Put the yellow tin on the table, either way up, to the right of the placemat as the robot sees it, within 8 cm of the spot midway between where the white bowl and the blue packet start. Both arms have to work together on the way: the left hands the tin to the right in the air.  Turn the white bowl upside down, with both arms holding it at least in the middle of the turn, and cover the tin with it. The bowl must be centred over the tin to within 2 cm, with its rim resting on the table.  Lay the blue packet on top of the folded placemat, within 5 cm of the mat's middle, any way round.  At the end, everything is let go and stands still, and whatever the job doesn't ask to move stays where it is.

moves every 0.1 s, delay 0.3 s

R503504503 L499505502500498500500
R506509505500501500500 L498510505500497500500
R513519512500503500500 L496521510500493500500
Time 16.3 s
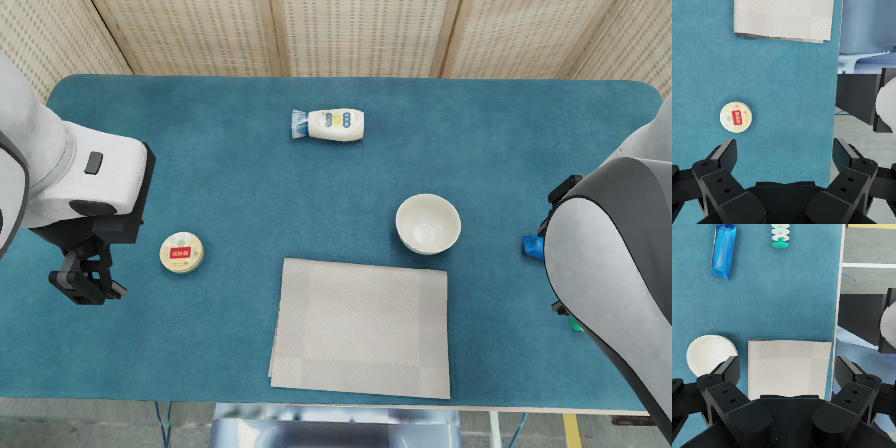C565 R564621290500600498497498400085e559534174 L438621295502600496499496400085e434533180

R518525516500503500500 L494527514500490500500
R515521514 L495523512501493501500
R514520513500502500500 L496522512501493501500
R515520514501503499500 L496523512501491501500
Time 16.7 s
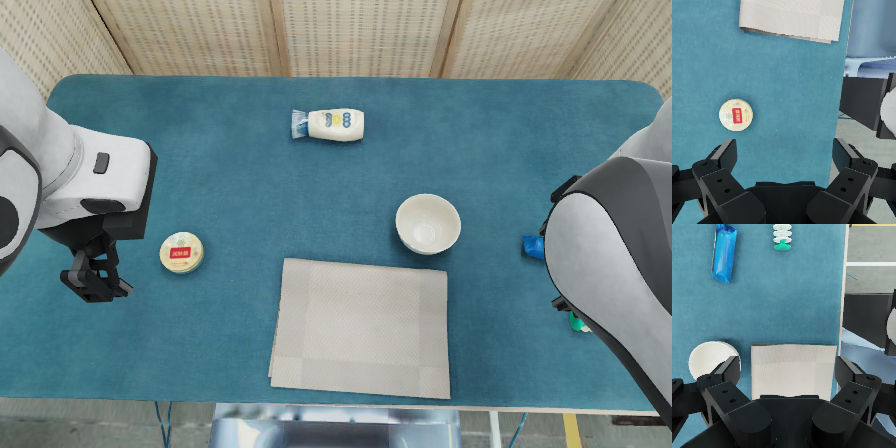C565 R567625293500600498494498400085e559532178 L437627297502600496506496400085e435532183

R519525516500504499500 L494528513500491500500
R518527516500503500500 L494529515500491500500
R518524517501503500500 L495527515501490500500
R518523516501503500500 L495526514501491501500
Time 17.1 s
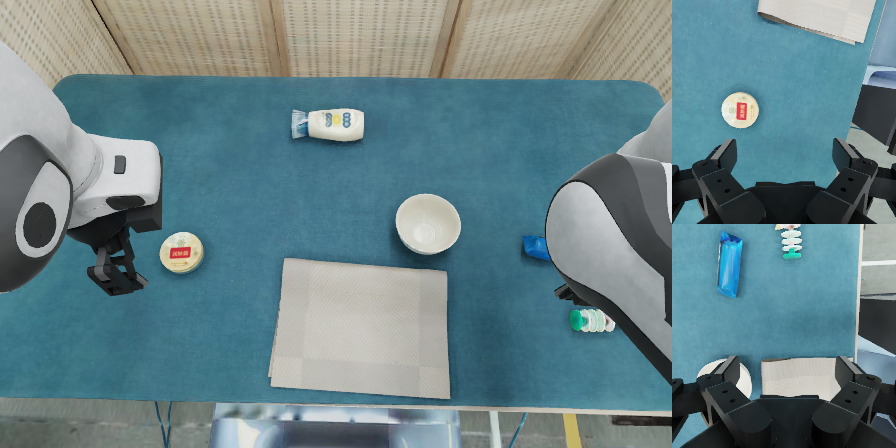C565 R574635298500600498490498401085e560528188 L435637302501600497518497402085e436529192

R518525516500503500500 L495527513500491501500
R518525517500503500500 L494527514500490501500
R517523517500503500500 L494526514500491500500
R517524516500503500500 L494527515501491500500
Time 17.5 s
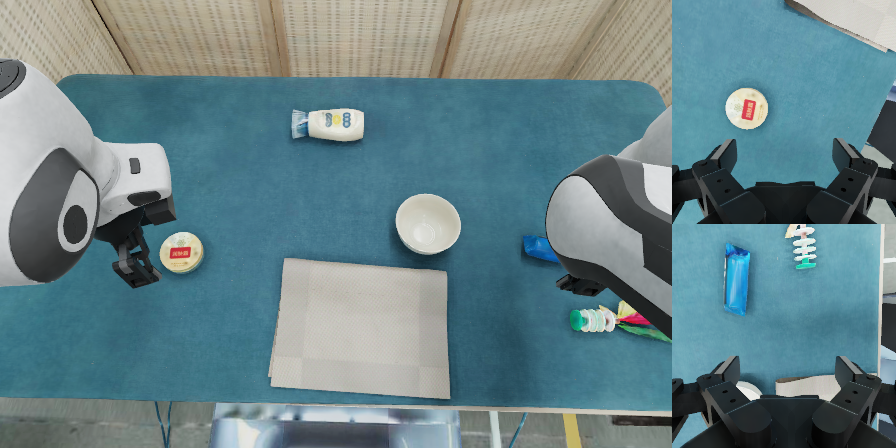C565 R581645304500600499485499401085e561526202 L433648307501600498532498405085e436526205

R516524517500503500500 L495527515501490501500
R517525516500503500500 L495527514500491501500
R516526516501503500500 L495528513500491501500
R516526516501503500500 L494528514501490500500
